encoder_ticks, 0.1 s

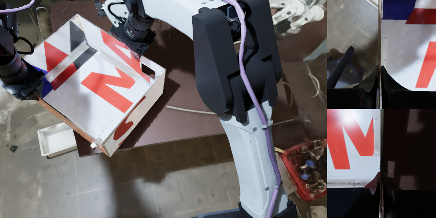R joints 22 138 113 -45 -9 -24, 475 -14 113, 26 27 -93, 73 -68 1, 3. L joints 3 111 70 -36 -12 -43, 368 254 112, 21 22 -95, 74 -67 1, 3. Camera 50 -2 655, 41 -12 -90, -13 -99 7
2298,3618,3338,1534,1949,1780,3,2084,3307,2841,1643,1907,1560,3

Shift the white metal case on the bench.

2291,3637,3377,1502,1934,1748,0,2077,3298,2836,1632,1902,1540,0
